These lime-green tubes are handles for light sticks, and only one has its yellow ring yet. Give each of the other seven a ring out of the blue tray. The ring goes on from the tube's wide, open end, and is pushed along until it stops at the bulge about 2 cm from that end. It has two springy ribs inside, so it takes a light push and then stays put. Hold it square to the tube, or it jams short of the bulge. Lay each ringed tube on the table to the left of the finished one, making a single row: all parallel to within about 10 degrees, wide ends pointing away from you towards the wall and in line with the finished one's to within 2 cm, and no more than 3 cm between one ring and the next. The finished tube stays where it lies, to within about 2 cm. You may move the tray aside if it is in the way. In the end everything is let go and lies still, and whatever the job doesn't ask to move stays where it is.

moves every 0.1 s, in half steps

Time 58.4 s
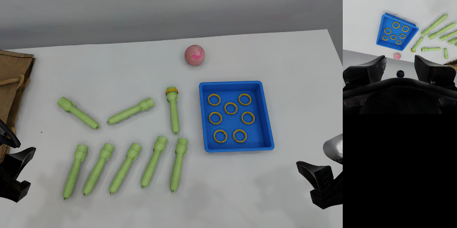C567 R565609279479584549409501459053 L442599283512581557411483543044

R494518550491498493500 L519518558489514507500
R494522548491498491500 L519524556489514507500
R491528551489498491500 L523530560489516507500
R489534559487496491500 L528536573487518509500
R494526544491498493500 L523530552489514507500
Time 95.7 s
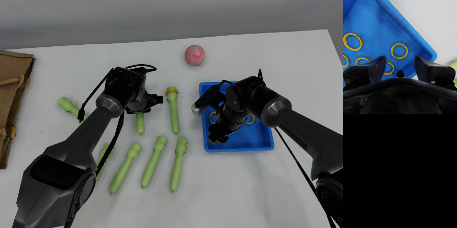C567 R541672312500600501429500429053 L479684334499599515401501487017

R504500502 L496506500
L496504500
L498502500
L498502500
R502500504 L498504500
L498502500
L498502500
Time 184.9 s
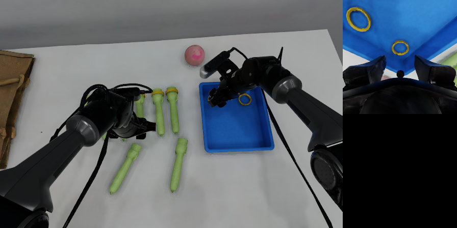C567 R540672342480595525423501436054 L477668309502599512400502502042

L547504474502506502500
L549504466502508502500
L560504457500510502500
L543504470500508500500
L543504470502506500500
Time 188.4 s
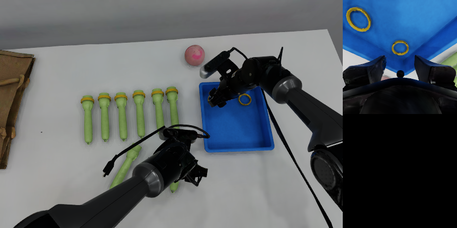C567 R540672342480595525423501436053 L506675286503599511402501517042

hold
R496526504 L500518504500502500500
R493552507 L502536504
R493564509 L501544506
R491566507 L499546506
R489550507 L497536506
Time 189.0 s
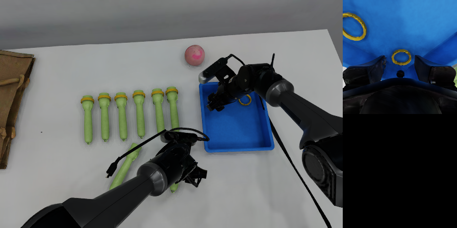C567 R540681342481595524423501436053 L507682286503599511402501518042

R489536509 L498530504500502500500
R487522507 L498518504
R487510507 L496508504
R487504507504498500460 L495502506500500500460
R488502505502498500460 L495500506502500500460
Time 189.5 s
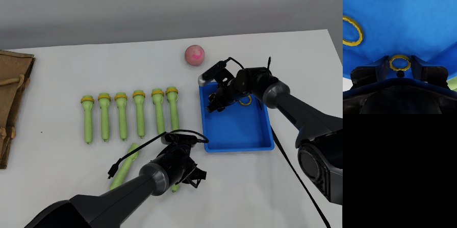C567 R540685342481595524423501437039 L507685286503599511402501518025

R488502505502498500462 L496500504500500500474
R490504503502498502462 L496500504500500500479
R490504501502498500462 L496500504500502500479
R490506501 L496500504500500500479
R492474497 L494470501
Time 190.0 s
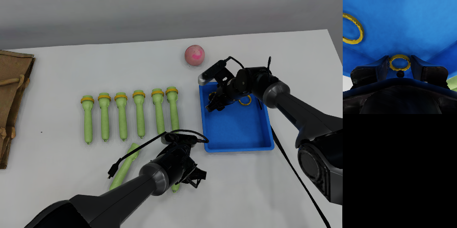C567 R540684343481595525423501437039 L507685286503599511402501519022

R497442494 L492438499500502500490
R478414474497500508490 L466414493496514496490
R460398456495500514490 L443400487491526489490
R445418445492500519490 L435420482489532485490
R433440440490500521490 L437440482491530485490
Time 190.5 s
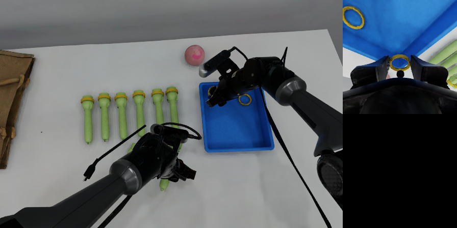C567 R536667338475594525422496437039 L499670285510599508405507531022

R429458439488500521490 L448454479493528485490
R429464439488500523490 L454458478497528484490
R429464439488502523490 L456458478500528482490
R429464439488502523490 L458458480502526480490
R431462438488502525490 L461458484506526478490
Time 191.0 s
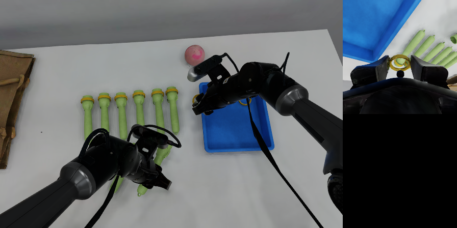C567 R523659327462590519423480440039 L489663280521598502415517549022

R431462436488502525490 L463458485510524479490
R433462436488502525490 L463460485512524479490
R435460436488500525490 L465462485516522479490
R435458436488500525490 L467462485518522480490
R437458436490500523490 L469462487520522480490
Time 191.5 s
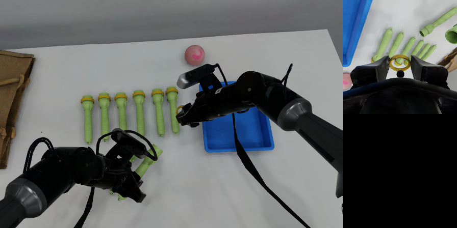C567 R511651315448584514425463445039 L481656276534594505427524564022

R440458432488500523490 L469464487522520482490
R442456431488500523490 L469466485524518484490
R444456433488502525490 L469468485526518484490
R448454433488502525490 L471468487527516486490
R448454431488502525490 L471470487529516487490
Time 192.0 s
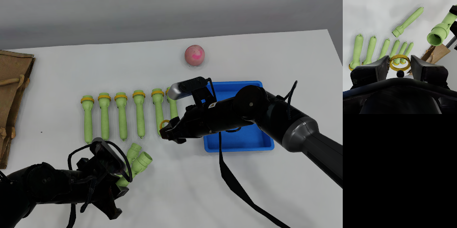C567 R501642301436576508431447451039 L474651272545588513438520576022

R452454433488502525490 L473472488529514489490
R454452434486502525490 L473474488529514491490
R456450432486504525490 L473476488531512493490
R458450430486504525490 L473476488531512493490
R460452430484504525490 L475480488533510495490
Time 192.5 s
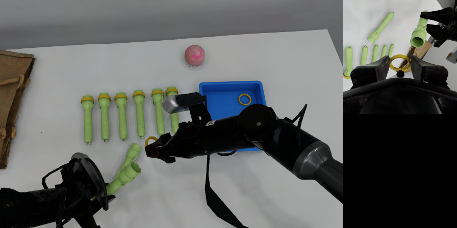C567 R494632288424565504439432460039 L468648268551582525447507585022

R464458434486504523490 L479482490530508497490
R467464443488502521490 L481484492526506498490
R474472455491502515490 L486486497520504498490
R473484465493502511490 L488486497518502500490
R472492471495500510490 L490488497516502499490
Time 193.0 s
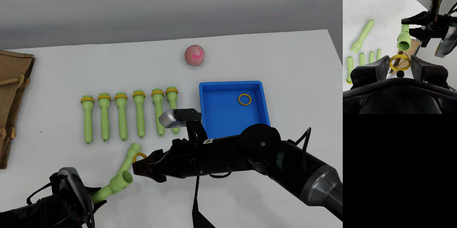C567 R489626278418557501446422467039 L464646266552578535451493587022

R474498476495500508490 L492490497514500499490
R476500478497500508490 L492490499512500499490
R480500482 L494490501510500499490
R481504486 L498492502506500497490
R481506490 L500492502
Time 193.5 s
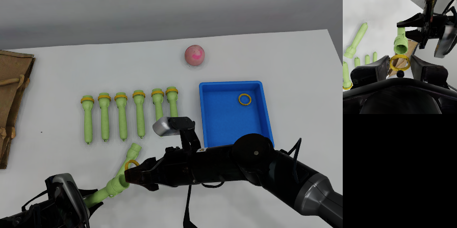C567 R485626275416554501449420469039 L462646266551576539453487587022

R481510490 L502492502
R483512490 L502492502
R487512493 L502492502
R491512493 L504492500
R492510495 L504492500
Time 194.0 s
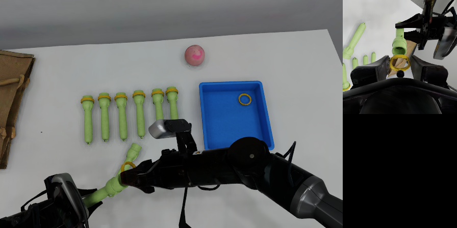C567 R483626274415553502449420469039 L462646266551576539452487587022

R492510495 L504492500
R494510495 L504492500
R494508495 L504492500
R494508495 L504492500
R492508495 L504492500
R492508495 L504492500
R494508495 L504492500
R494508495 L504494500
R492508495 L502496500
R492508495
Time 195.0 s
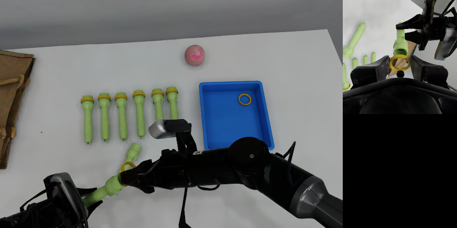C567 R483626274415553502449420469039 L462645266552575540452487586022

R492508495
R494508495 L502498498
R494508495 L504498496
R494506495 L502498498
R494504495
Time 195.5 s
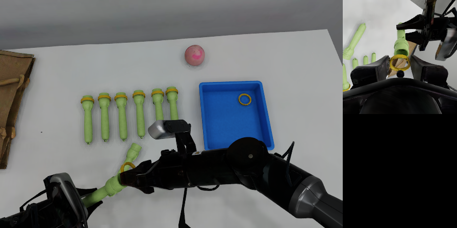C567 R483627274416553501449420469039 L462645266552575540452487587022

R496506496
R496506498
R496506498
R496506498
R496504498
R496504498
R496504498
R496502498
R496502498
R496502498
R496502498
R496502498
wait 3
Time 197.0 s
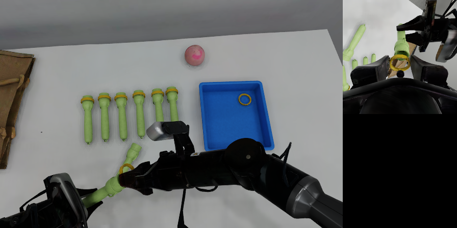C567 R482628273416554501449420469039 L462645266552575540452487587022

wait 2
R498500496
R495502490500498498490
R493502485
R493504483498498496490
R497502490
R501500494
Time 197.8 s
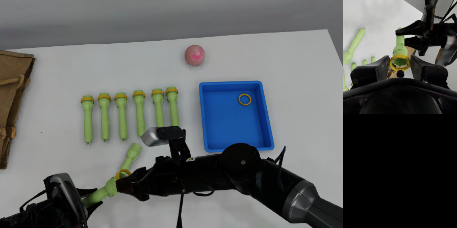C567 R481628271416555499448420468039 L462645266552575540452487587022

hold
hold
hold
hold
R500496502
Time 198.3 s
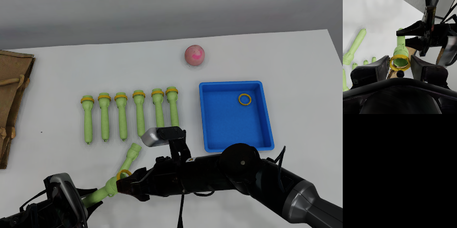C567 R481629270417555499448421469039 L462645266552575540452487587022

R500496502
R500494502
R500494502
R500494502
R498494502
R498494502
R500494502
R500496500
R500496500
R500496502
R500496500
R500496500
R500496502
R500496502
R500496500500498500490
R500496500498498500490
R498494500
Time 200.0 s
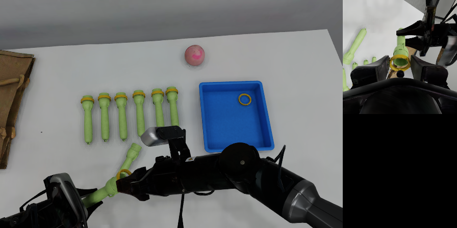C567 R481629271417556499447421469039 L462645266552575540452487587022

R500496500
hold
hold
hold
hold
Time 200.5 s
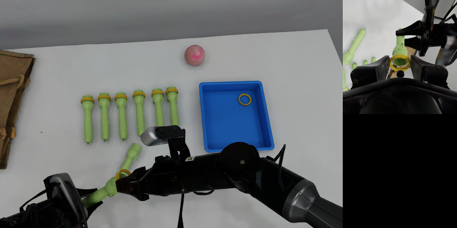C567 R481628270417556498447421469039 L462645266552575540452487587022

R498502498
R494504497
R496504500
R496504500
R496504498
R496502498
R496502498
R496502498
R492504497
R490506495
R486510495
R484512495
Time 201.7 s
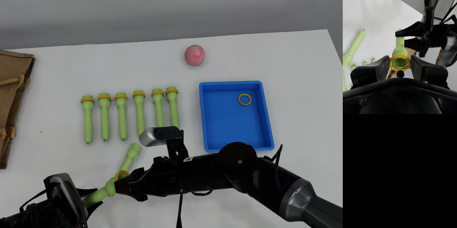C567 R480629270417555498448420469039 L462645266552575540452487587022

R484514497
R482514494
R483516490
R485516491
R485514493
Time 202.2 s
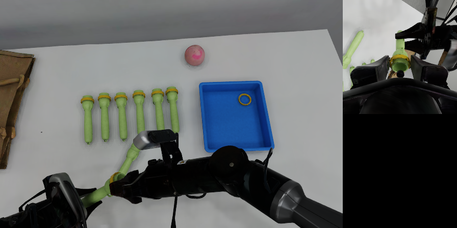C567 R478631269417555498448420469039 L462645266552575540452487587022

R486512495
R490510495
R494506497
R496504498
R498504500
R498504500
R498504498
R496504498
R498504498
R498504500
R498504500
R498504498
R496504498
R496504498
R500502500500500500522
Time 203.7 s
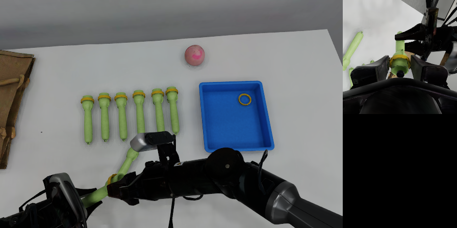C567 R476632269417555498448420469040 L462645266552575540452487587022

R502500500500500500522
R512490505500500500518
R523480510
R544472524498500498493 L494502522490490499490
R557470535497502494493 L486504541480482498490
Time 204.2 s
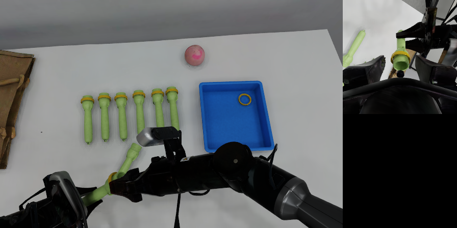C567 R481629271417556497447421470055 L462644268552576540449490586022

R554494549493506485500 L479508560470476499490
R545518560490508479500 L472516566466474501490
R530524547490508481500 L478516546474480502490
R530538547488510479500 L474522544474478504490
R536544551486512477500 L469526549471474505490
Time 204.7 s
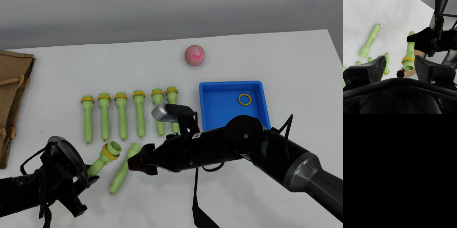C567 R488632282424565498436426478053 L458646280546582534436505576022

R530536545490510481500 L472522542476478504490
R536538547490512479500 L468524545475476506490
R540540552490512477500 L463530551473474506490
R534534543492512481500 L466526541477476506490
R540536548492514479500 L462530545479472508490
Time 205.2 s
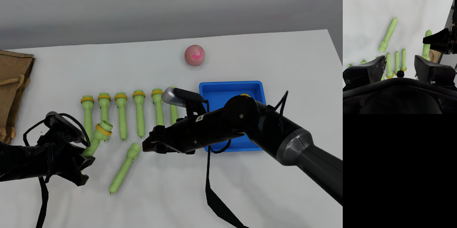C567 R495638292434575499425435488053 L453650289538588527423514562022

R546540552490516477500 L457534550477470508490
R538532544492514481500 L462530543481474508490
R546534546492516481500 L458534542481472508490
R550536549494518479500 L452538548481468510490
R542530542496514482500 L458532540485474509490
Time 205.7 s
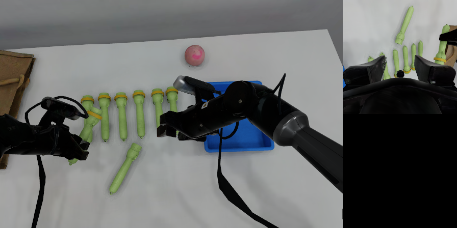C567 R503645301445584501416445499053 L447656299529593522412517543022

R548532544496516482500 L454536542485472511490
R554534549494520479500 L450540548485468513490
R545528540495516484500 L456534538487472511490
R550528543496518482500 L452538540489470513490
R556530545496520480500 L446542543489466515490
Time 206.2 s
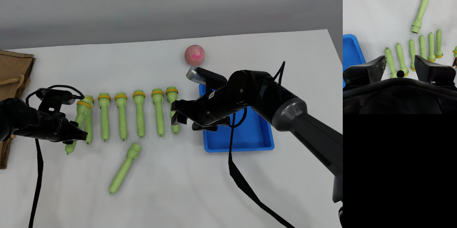C567 R512650310456590504411456510053 L440662308519596519404514523022

R547524538496518482500 L452536538491472513490
R555526541496520482500 L448540538491470513490
R560528546498520480500 L444544543491466515490
R549522537497518484500 L451536536493472513490
R553522537499518484500 L451546532495472514490
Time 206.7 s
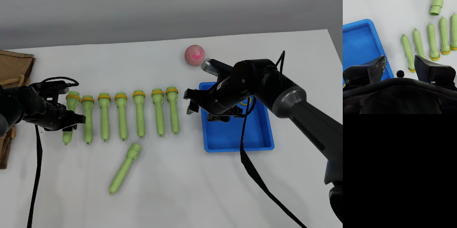C567 R522655318469595506408468523053 L432670316507599515400507501022

R559522539500520482500 L451558532497472514490
R551520535499518484500 L457554528497476512490
R561522540500522482500 L466556521499484510490
R568522542500524480500 L474554518503492506490
R555518533499520484500 L481540514506496505490
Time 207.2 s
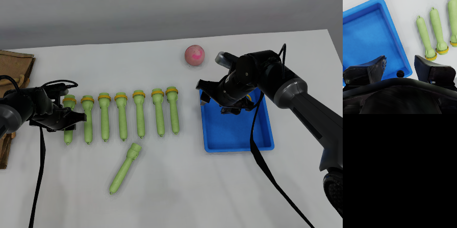C567 R533659325481598510409479535053 L427681319500599512401502488022

R559518533501522484500 L483532513506498505490
R565518536502522482500 L485530509
R554514529501518484500 L486524505
R561514532501520484500 L488518503
R569516534502524482500 L488512501
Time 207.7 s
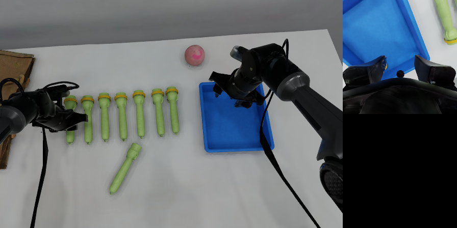C567 R544661332493599513412488547053 L427684320499599514401501487022

R554512527501520486500 L488510499
R562514528503522484500 L488510499500502502514
R569514532504524480500 L488510499500502502514
R554510525503518484500 L488510499500502502511
R560520525503520484500 L488486497
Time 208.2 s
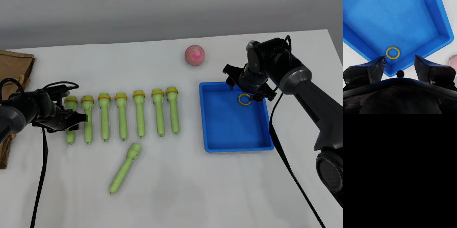C567 R555664338506599515419496559053 L427684320499599514401501487034

R564530528505522484500 L490462495
R546538522503516488500 L516448483500508502508
R525542514503508492500 L540442476500514502508
R505538510 L557450469500520502500
R499524508 L568466460498524502500
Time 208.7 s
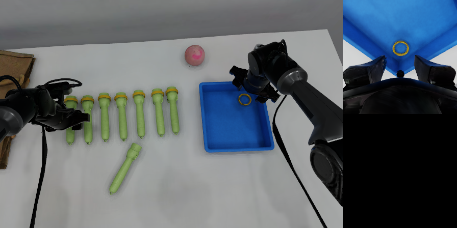C567 R561671341513598514424501565053 L432675317500599515400501493042

R498512504 L572478454498526502500
R500506502 L573484452498526502500
R500506500 L551488468500518502500
R498506500 L549488468502518502500
R498506500 L554488463502520500500
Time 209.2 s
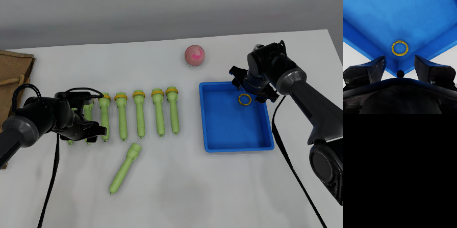C567 R561671341513598515424500565053 L445672308502599512400501507042

R500506500 L564486454502524500500
R500506500 L545490470504520500500
R498506500 L545490466504520500500
R498506500 L548490458504520500500
R500506500 L559488445502524500500
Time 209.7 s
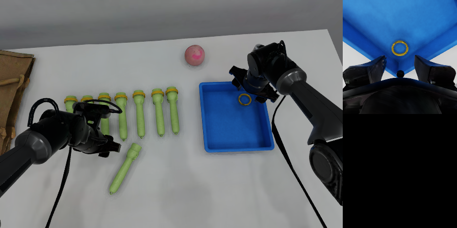C567 R561671341513598515424500565053 L456670299503599511402500522042

R500506500 L544492462502518500500
R500506500 L540494459502520500500
R498506500 L536494455502520500500
R500506500 L539494451502520500500
R498506500 L536496457504518498500
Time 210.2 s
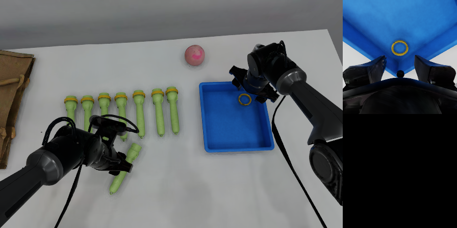C567 R561672341513598515424500565053 L464669289504599509406500535042

R498506498 L525496472504514498500
R498506498 L516508483504510498500
R498506498 L511516489502506500500
R498504500 L509520491
R498504500 L507520493502504500500
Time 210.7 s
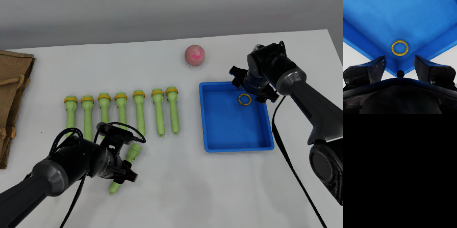C567 R561672341513598515424500565053 L467670286505599511408500540042

R500504500 L505524492
L503524490
L503524490500504500500
R498504500 L503524490
R498504498 L503518494
